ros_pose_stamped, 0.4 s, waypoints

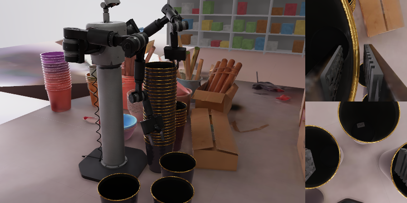R 489 -336 489, 38 -20 -90, -46 -89 0, 80. L 472 90 844, 0 32 -95, 100 -4 -1, 20. Camera 953 -1671 1252, -33 88 -34, 94 35 0
right_pose: {position: {x: 0.4892, y: -0.3362, z: 0.4891}, orientation: {x: 0.948, y: -0.231, z: 0.212, w: 0.054}}
right_gripper: {position: 0.0797}
left_pose: {position: {x: 0.4719, y: 0.0902, z: 0.8444}, orientation: {x: -0.711, y: -0.685, z: -0.113, w: 0.116}}
left_gripper: {position: 0.0196}

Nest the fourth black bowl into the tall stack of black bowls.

right_pose: {position: {x: 0.4893, y: -0.3361, z: 0.4891}, orientation: {x: 0.948, y: -0.230, z: 0.211, w: 0.053}}
right_gripper: {position: 0.0800}
left_pose: {position: {x: 0.4724, y: 0.0900, z: 0.8437}, orientation: {x: -0.710, y: -0.685, z: -0.112, w: 0.117}}
left_gripper: {position: 0.0798}
